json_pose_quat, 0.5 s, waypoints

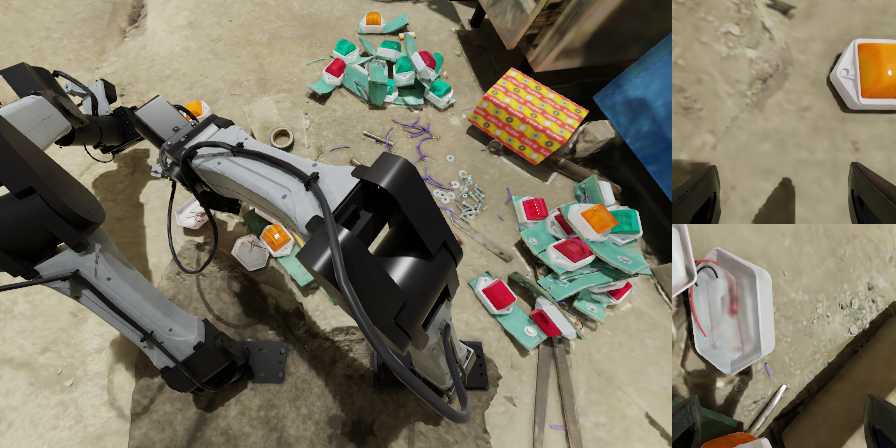R 340 209 99, 43 22 -87, 90 -21 39, 81. L 493 459 57, 64 -7 -77, 26 -92 30, 63. Camera 62 -2 563, 37 0 -93, 1 -100 1
{"right": {"position": [0.340, 0.209, 0.099], "rotation": [0.058, 0.738, 0.626, 0.246], "gripper": 0.081}, "left": {"position": [0.493, 0.459, 0.057], "rotation": [0.099, 0.924, 0.174, 0.326], "gripper": 0.063}}

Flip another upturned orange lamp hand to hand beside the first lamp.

{"right": {"position": [0.323, 0.223, 0.078], "rotation": [0.121, 0.729, 0.635, 0.227]}, "left": {"position": [0.470, 0.494, 0.088], "rotation": [0.103, 0.911, 0.177, 0.359], "gripper": 0.064}}
